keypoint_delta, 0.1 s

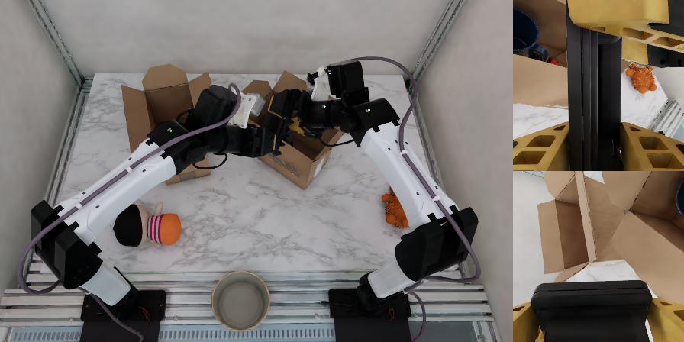R 75 670 522, -73 57 39, 63 77 5, 70. L 39 679 460, 72 58 37, 68 -54 -50, 28. Camera 973, 2 87 49, 100 -3 0

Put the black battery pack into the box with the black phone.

R500500500487484499513516501 L501500500479517513517487485
